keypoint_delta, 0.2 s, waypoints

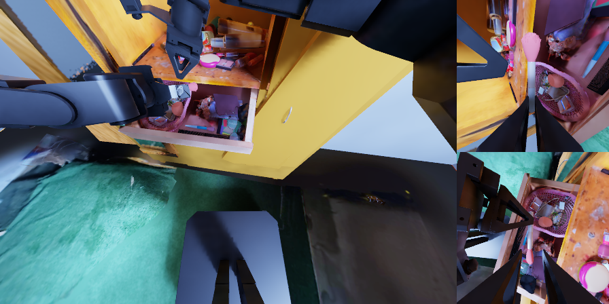R -123 179 345, -42 91 1, -14 -7 99, 34. L -182 222 328, 5 48 88, 6 87 -48, 9. Base. Camera 247, 0 87 50, 100 0 0

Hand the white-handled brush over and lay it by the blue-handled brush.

R500500500501500496499500504 L500499500501493503502508495 B500500500
